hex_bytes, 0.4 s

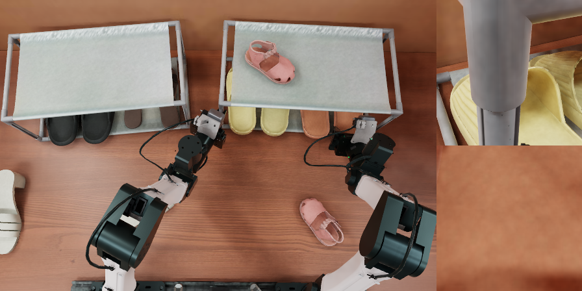R 404 941 319, 6 59 81, 100 2 -9, 82. L 8 844 343, 47 14 87, 88 0 -48, 12. Camera 969, 0 96 28, 100 0 0

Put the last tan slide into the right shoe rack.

7FE8057FC800800800484800800800800800800FFF
